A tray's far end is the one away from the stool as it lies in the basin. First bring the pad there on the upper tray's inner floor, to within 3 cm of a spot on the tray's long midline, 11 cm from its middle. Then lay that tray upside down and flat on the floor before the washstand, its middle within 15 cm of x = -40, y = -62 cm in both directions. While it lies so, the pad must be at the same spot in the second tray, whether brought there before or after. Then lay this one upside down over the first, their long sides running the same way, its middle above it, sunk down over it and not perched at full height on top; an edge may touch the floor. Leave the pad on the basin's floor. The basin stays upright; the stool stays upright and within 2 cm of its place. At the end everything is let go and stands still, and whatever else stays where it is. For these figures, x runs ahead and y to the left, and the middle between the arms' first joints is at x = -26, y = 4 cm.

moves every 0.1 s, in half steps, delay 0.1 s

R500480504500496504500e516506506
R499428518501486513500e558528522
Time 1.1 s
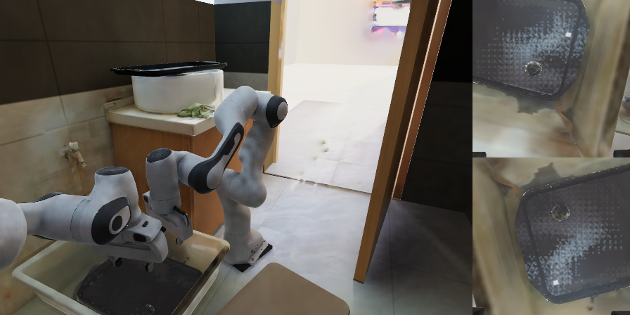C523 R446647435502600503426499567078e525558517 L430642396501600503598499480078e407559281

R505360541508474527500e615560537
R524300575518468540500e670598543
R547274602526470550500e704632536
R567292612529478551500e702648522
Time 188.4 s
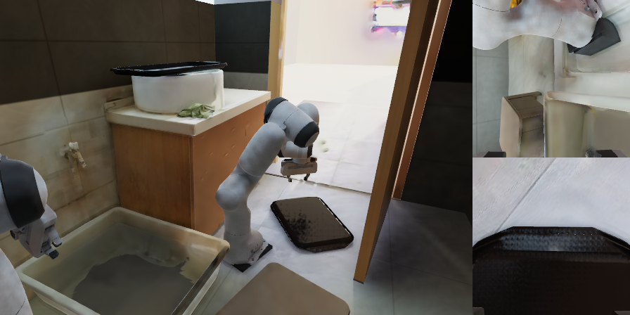C523 R584677592500600499598500522078e549567496 L379632400574556462451583526054e400555333

R495508522488458503500e538530512
R499510533485444505500e556548517
R504516544481430506500e576566523
R511528550478420510500e593588531
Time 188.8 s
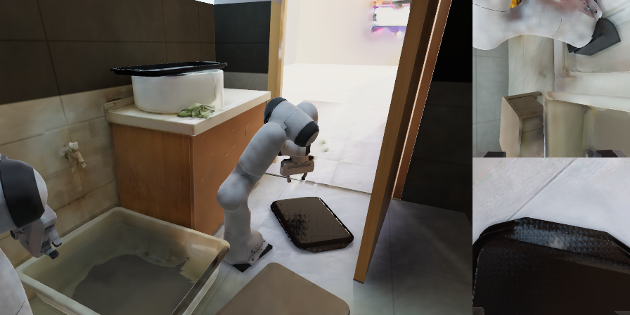C523 R582676594501599489589504545078e551569499 L379632400574556462451583526054e400555333

R516542552474414516500e605606539
R520558550471412519500e610622550
R521570548467412524500e606634560
R521582543463414525500e597642571
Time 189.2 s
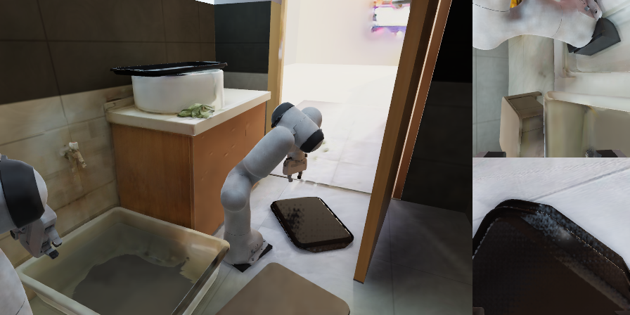C523 R582680598504596472559521578078e559578507 L379632400574556462451583526054e400555333

R520588539459418527500e583646579
R519592533458424528500e568646584
R517594528458430528500e553642584
R517590523458438528500e538634581
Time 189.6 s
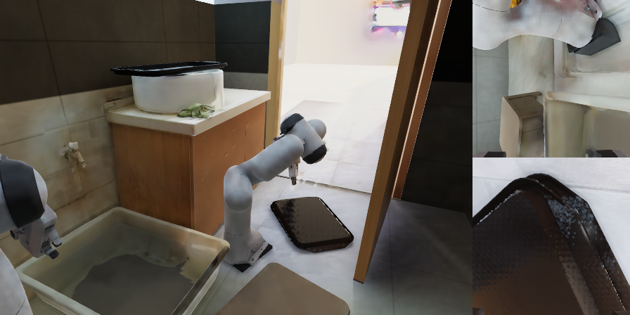C523 R582689600508587451518547587078e567593518 L379632400574556462451583526054e400555333

R516584517460448524500e526624574
R515574515465458520500e518612564
R515564513472468517500e514594551
R516550512483480510500e511574535
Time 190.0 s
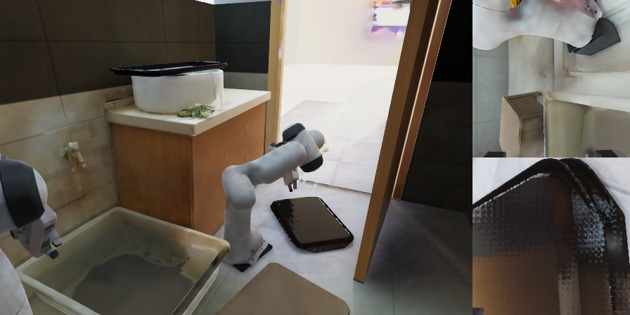C523 R581698601513576437489565576078e569605527 L379632400574556462451583526054e400555333

R518536512492490506500e508554518
R522526510
R523520507
R521518508
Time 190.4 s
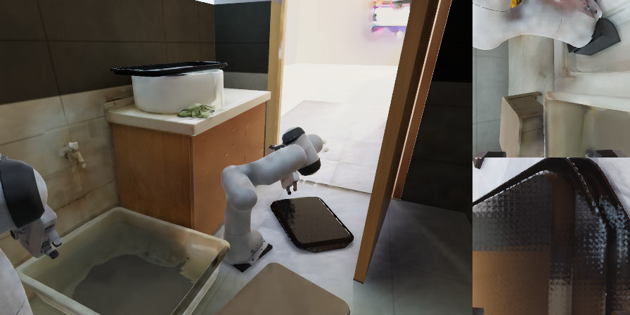C523 R581700601512574434484567572078e570609530 L379632400574556462451583526054e400555333

R518520507
R514520507
R507516506
R502510505
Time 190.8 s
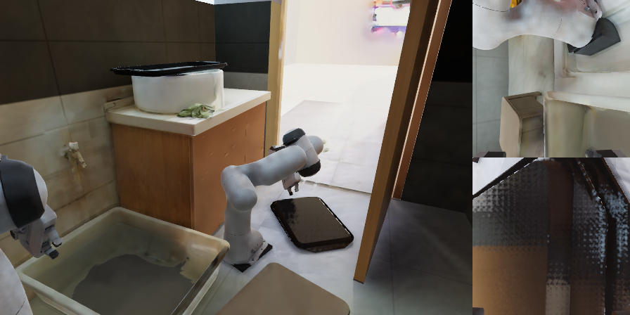C523 R584703602514574434484567572078e570612531 L379632400574556462451583526054e400555333

R500502504
R499494503
R500492500
R499492498
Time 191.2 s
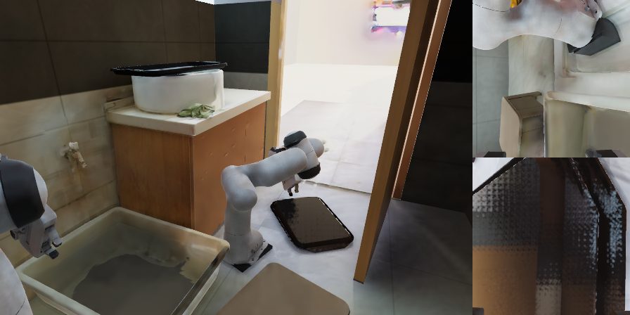C523 R584703603513574434484567573078e571613531 L379632400574556462451583526054e400555333

R500496496
R500498496
R502498495
R500498496
R500498496
R498498496
R498498496
R498498496
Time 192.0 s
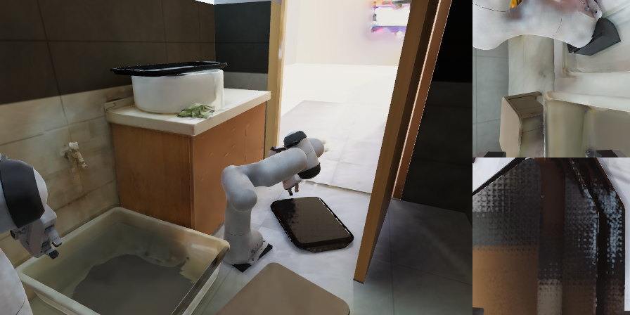C523 R584703603513574434485567573078e571613531 L379632400574556462451583526054e400555333

R499512494
R500522489
R500526489
R501528488
R502530490
R501526493
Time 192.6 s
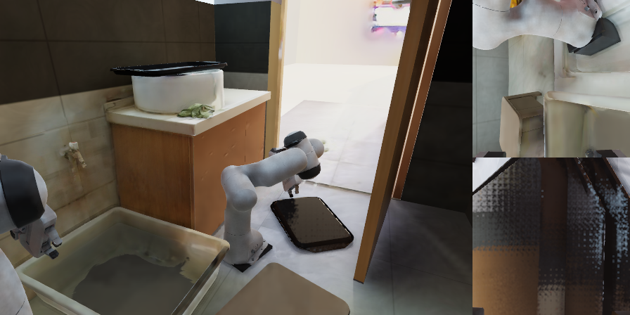C523 R584705600513573433485568571078e571614530 L379632400574556462451583526054e400555333

R500524491e512518484
R501520488e514516478
R500518491
R498516490
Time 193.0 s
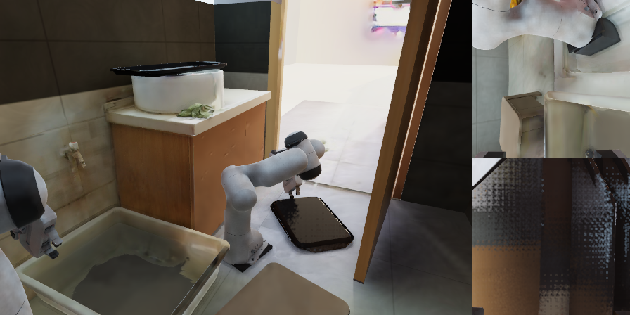C523 R585706598515573433485569571078e572614529 L379632400574556462451583526054e400555333

R498514490
R497514493
R496514495
R496514500
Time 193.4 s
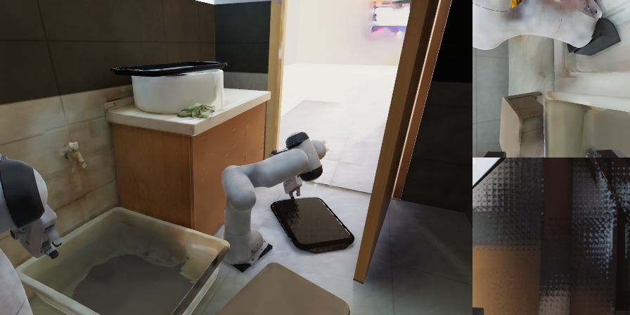C523 R585706597514573433485569571078e573614527 L379632400574556462451583526054e400555333

R495514502
R495512502
R495512502
R495512504
R495512504
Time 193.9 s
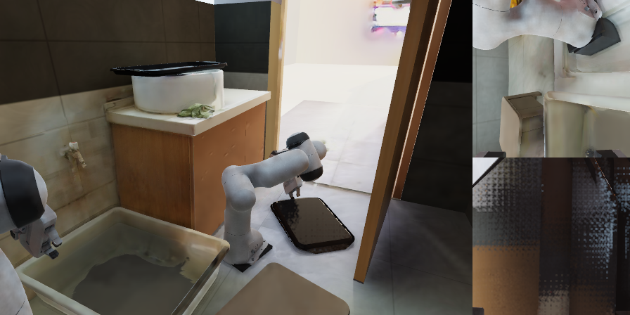C523 R585707597514574434485568572078e573614527 L379632400574556462451583526054e400555333

R497508503
R499504503
hold
hold
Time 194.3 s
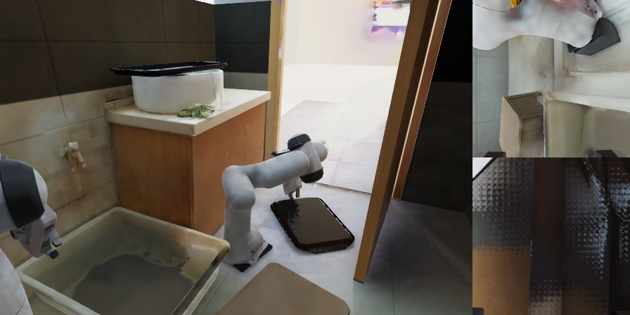C523 R585708597513574435484567573078e574615526 L379632400574556462451583526054e400555333

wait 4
R502502499
R503504497
R503504492
R503504488
R503504488
R502504490
R500504491
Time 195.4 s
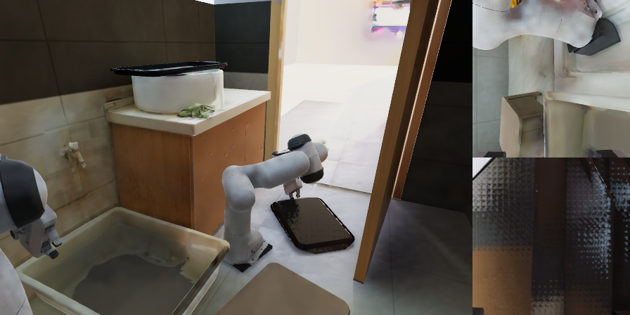C523 R585708596513574435485567573078e574615525 L379632400574556462451583526054e400555333

R498504495
R498502495
R498502495
R498502496
R500502496
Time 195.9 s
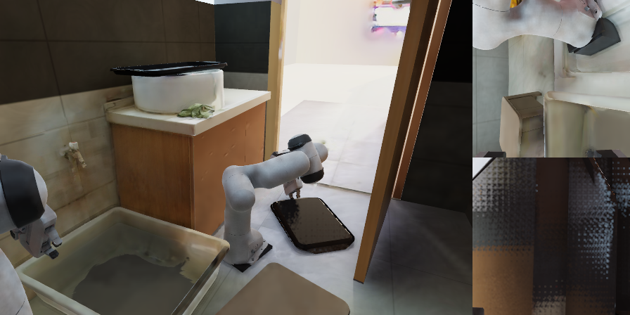C523 R585709596513574434484567573078e574615525 L379632400574556462451583526054e400555333

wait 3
R503496497
R502492495
R502488495497500497500
R504482494494500496500
R502472495489500496500
R501462493483500497500
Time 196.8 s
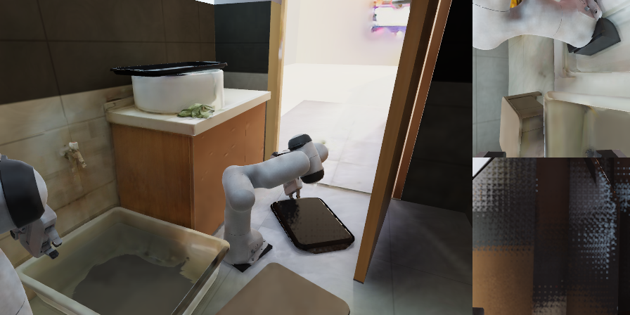C523 R585709595513574434485567573078e574615525 L379632400574556462451583526054e400555333

R501450493478500495500
R499442498476500495500
R501432502473500494500
R501426506474502496500
